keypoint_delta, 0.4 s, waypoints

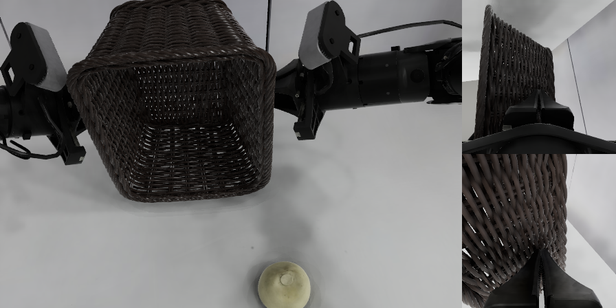R 31 434 470, -90 36 24, 23 -5 97, 0. L -145 452 466, 78 41 48, -45 -17 88, 0. Camera 613, 0 76 65, 100 0 0

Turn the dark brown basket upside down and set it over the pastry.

R506491459503507499498495498 L535478474519488481509500482
